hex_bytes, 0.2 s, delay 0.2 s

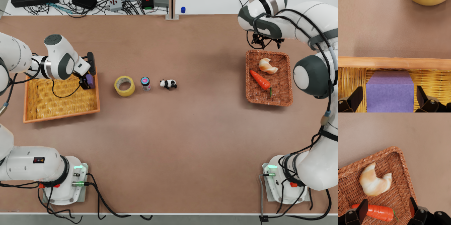R 520 867 671, 51 81 -28, 71 -59 -39, 72. L -464 1005 551, 2 100 -1, 23 -1 -97, 88. Camera 1042, -1 94 34, 100 1 0

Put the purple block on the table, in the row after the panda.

8008008008008008003297FC8047FE800800800C83
